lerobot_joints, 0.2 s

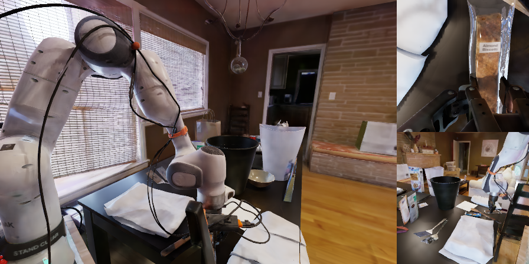R joints -9 25 -21 -139 27 161 -94, 392 -268 13, 0 0 -100, -66 75 0, 28. Camera -1 -580 522, 71 67 -22, 68 -73 1
{"j1.pos": -9.4, "j2.pos": 24.7, "j3.pos": -20.7, "j4.pos": -139.4, "j5.pos": 26.8, "j6.pos": 161.0, "j7.pos": -94.0, "grip.pos": 31}

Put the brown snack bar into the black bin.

{"j1.pos": -8.7, "j2.pos": 23.7, "j3.pos": -21.7, "j4.pos": -139.8, "j5.pos": 25.9, "j6.pos": 160.3, "j7.pos": -93.3, "grip.pos": 0}
